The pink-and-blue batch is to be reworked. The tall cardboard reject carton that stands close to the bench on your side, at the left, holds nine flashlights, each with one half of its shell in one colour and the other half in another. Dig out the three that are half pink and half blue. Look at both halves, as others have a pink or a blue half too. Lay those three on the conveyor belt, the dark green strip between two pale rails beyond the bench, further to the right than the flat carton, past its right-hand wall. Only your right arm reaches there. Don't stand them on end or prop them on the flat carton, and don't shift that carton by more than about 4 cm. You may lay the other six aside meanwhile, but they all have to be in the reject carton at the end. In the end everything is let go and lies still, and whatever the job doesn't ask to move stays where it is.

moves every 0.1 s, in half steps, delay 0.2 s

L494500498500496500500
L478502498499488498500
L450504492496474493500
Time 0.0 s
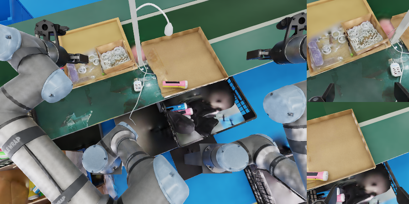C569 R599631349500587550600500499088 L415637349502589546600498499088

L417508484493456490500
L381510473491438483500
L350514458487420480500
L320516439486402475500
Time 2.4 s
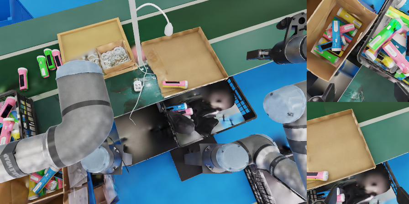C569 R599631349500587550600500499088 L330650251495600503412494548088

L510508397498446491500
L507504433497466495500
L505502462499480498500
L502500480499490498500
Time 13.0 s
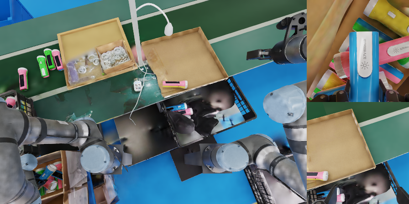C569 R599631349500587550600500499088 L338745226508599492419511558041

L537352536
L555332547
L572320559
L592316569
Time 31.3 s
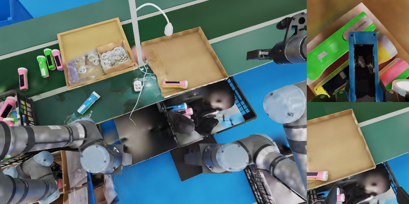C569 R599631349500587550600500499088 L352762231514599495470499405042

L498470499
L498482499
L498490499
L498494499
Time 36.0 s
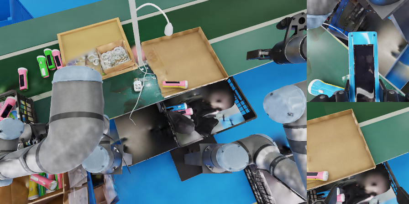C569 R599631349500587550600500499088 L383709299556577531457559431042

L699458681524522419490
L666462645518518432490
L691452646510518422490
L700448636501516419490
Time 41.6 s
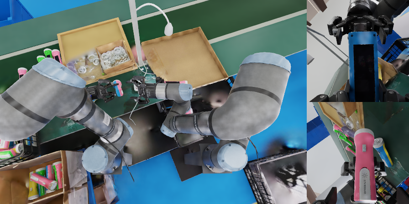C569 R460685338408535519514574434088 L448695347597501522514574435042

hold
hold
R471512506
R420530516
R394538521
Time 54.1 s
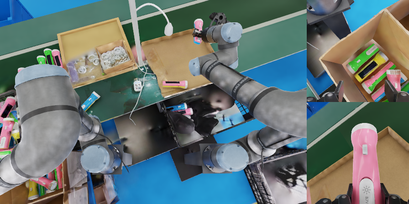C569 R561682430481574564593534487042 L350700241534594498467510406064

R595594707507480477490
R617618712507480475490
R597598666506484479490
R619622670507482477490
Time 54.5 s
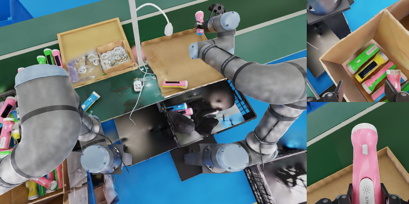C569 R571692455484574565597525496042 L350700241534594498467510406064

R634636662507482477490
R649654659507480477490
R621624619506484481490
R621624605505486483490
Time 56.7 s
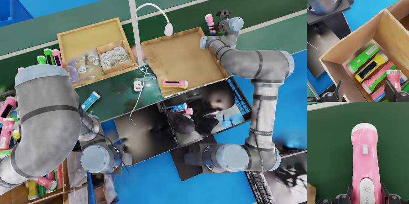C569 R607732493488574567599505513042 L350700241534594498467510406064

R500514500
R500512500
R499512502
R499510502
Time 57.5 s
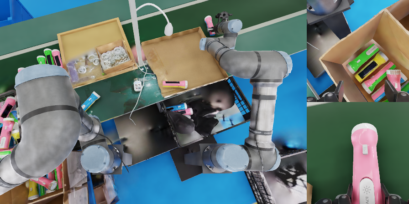C569 R607735493488574566599505513042 L350700241534594498467510406064

R500506500
R500506500
R500506500
R500506500
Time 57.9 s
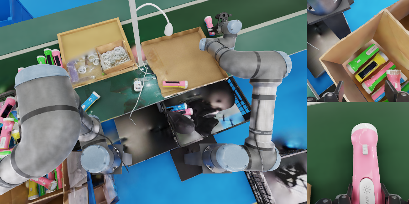C569 R607736493488574567599505513042 L350700241534594498467510406064

R500508500
R500508500
R500506500
R500504500
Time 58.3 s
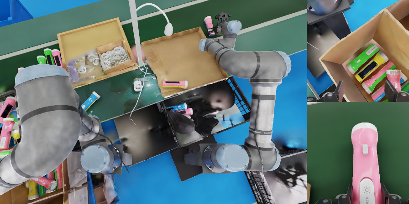C569 R607737493488573567599505513042 L350700241534594498467510406064

R501504498
R501504498
R501504498
R501504498
R501504498
R501504498
R501504498
R501504498
R501504498
R501504498
R501504498
R501504498500500500514
R501502498500500500514
R501502498500500500514
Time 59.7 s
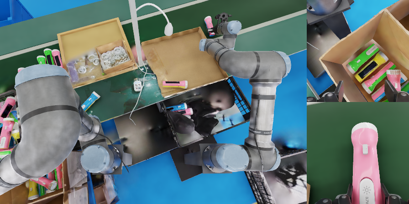C569 R607737493488573567599505513041 L350700241534594498467510406064

R501500498500500500514
R501488498500500500513
R499476498
R499464498
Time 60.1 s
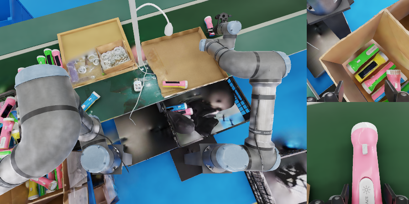C569 R607737493488573567599505513055 L350700241534594498467510406064

R500452500
R500448500
R500446500
R500454500
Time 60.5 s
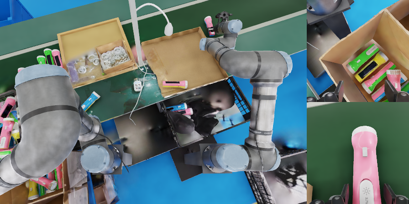C569 R607733493488573567599505513055 L350700241534594498467510406064

R500466500
R500478500
R500486500
R500490500
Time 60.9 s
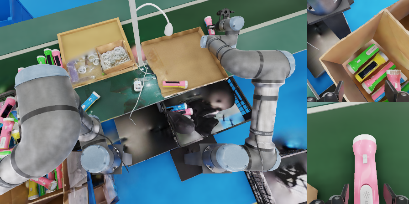C569 R607729493488573567599505513055 L350700241534594498467510406064

R500492500
R500496500
hold
hold
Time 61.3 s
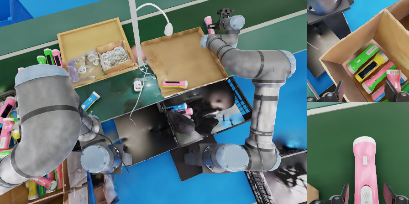C569 R607727493488573567599505513055 L350700241534594498467510406064

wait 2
R493496496
R475478486499502502500
R449450468498506506500
R416416446497510512500
R384384418495514515500
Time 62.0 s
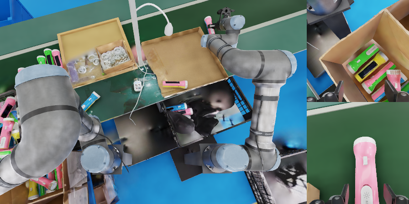C569 R606726492488573567599505512055 L350700241534594498467510406064

R359356385494516521500
R338338350493520525500
R371372372494516521500
R367368344493518523500
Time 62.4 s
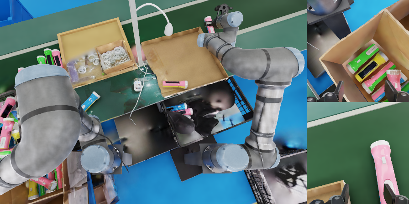C569 R592711482486574566599513506055 L350700241534594498467510406064

R367368313493520525500
R396398344494516519500
R392394308493520523500
R398400274493522525500
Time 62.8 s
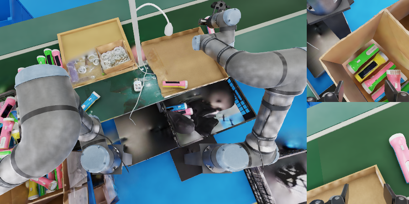C569 R574693460484574565597523497055 L350700241534594498467510406064

R421424314494518521500
R424430282493520523500
R437444260492520527500
R453460305494516521500
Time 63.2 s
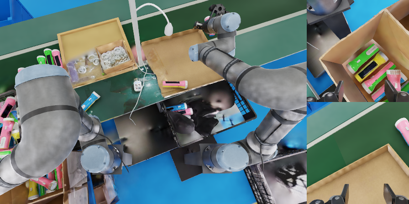C569 R564684439482574565594531490055 L350700241534594498467510406064

R464472283493518523500
R477488274493520525500
R489504261492522527500
R500518260492522527500
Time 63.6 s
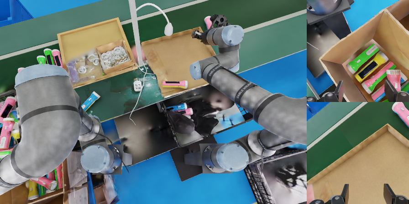C569 R558678413480574564590540482055 L350700241534594498467510406064

R511532278493520525500
R517540309494518521500
R520542347495514517500
R516536390496512513500
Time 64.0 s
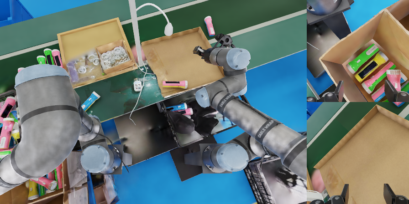C569 R558680385478574564583549473055 L350700241534594498467510406064

R512526433497508510500
R507516462498504506500
R504508480
R501504490
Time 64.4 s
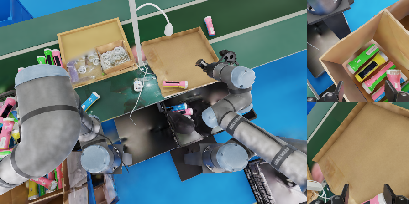C569 R560684372477573564579553468055 L350700241534594498467510406064

R499502496
hold
hold
hold
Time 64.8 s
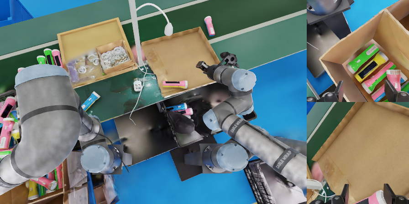C569 R560684371476573564579553468055 L350700241534594498467510406064

L492510493
L468538480
L437580459
L406632437501500502500
L386680421
L380720411
L410682430
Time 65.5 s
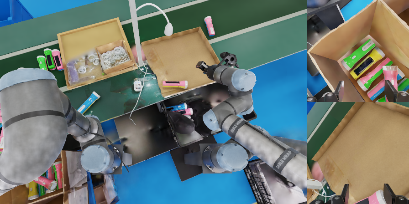C569 R560684371476573564579553468055 L342710236533594498467510406064

L422696433501500502500
L436694440
L447690445
L462658458499500502500
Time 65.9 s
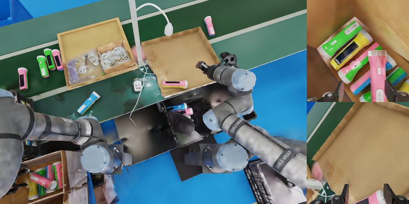C569 R560685371476573564579553468055 L330734227532595499467510406064

L477612470
L489568482
L495536490
L497518495
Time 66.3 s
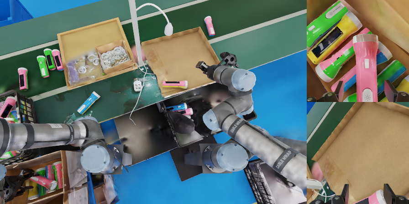C569 R560685371476573564579553468055 L326752223532595499467510406064

L499508498
L501504498
hold
hold
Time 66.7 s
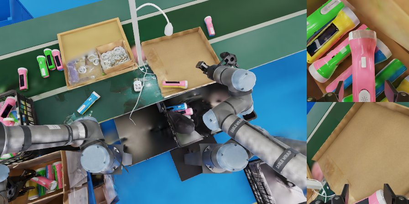C569 R560685371476573564579553468055 L325754222532595498467509406064

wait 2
L502504501
L501512502
L503518503
L503522503
L503522503
L503522503
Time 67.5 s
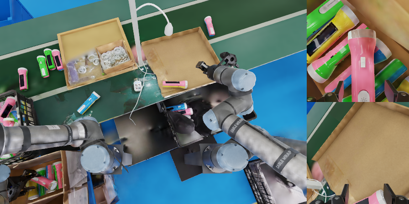C569 R560685371476573564579553468055 L325756222532595498467509406064

L503520503
L501518502
L501516502
L501516502
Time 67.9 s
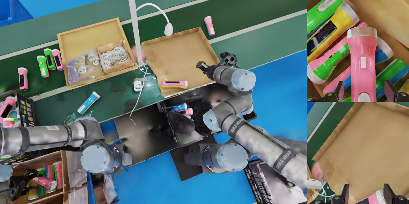C569 R560685371476573564579553468055 L326758222532595498467509406064

L501514502
L501514504
L501512504
L501510504
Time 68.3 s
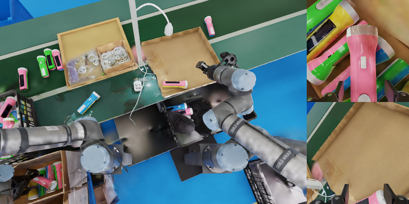C569 R560685371476573564579553468055 L326760222532595498467509406064

L501510504
L501510502
L501510502
L501508502
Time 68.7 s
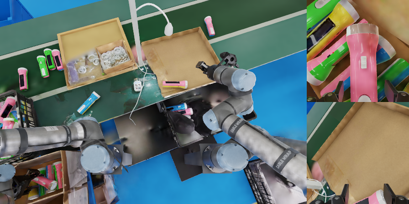C569 R560685371476573564579553468055 L326761222532595498467509406064

L501508502
L501508502
L501508502
L501510504
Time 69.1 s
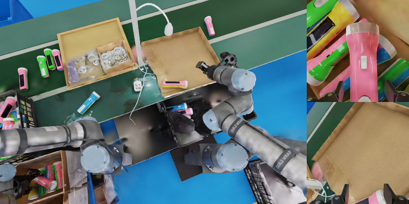C569 R560685371476573564579553468055 L326762222532595498467509406064

L501508504
L501506504
L501504502
L501502502
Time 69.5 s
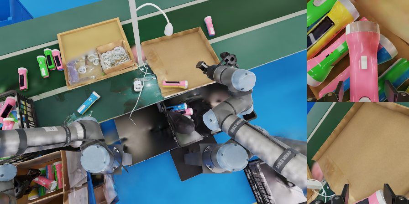C569 R560685371476573564579553468055 L326763222532595498467509406064

hold
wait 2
L499500502502500501460
L499500502502500501460
L499500502502500501460
